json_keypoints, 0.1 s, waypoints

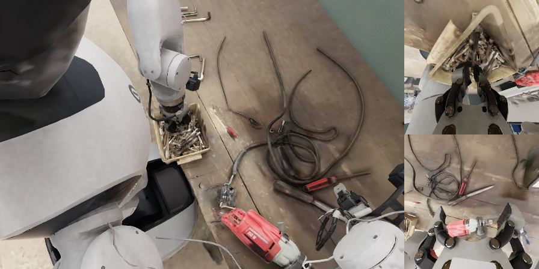R 460 -348 220, 55 14 -82, 26 -97 1, 120. L 201 45 47, -4 -21 -98, 62 -77 14, 5. Camera 145 -233 775, 14 30 -94, 91 -42 0
{"right": {"points": [393.8, -364.8, 318.6, 441.9, -280.2, 219.4, 478.6, -415.5, 220.8]}, "left": {"points": [205.0, 69.5, 164.5, 208.3, 35.0, 48.9, 192.7, 54.3, 45.4]}}

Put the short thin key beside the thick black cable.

{"left": {"points": [202.9, 69.9, 187.1, 205.2, 37.6, 71.1, 192.9, 53.2, 68.2]}}
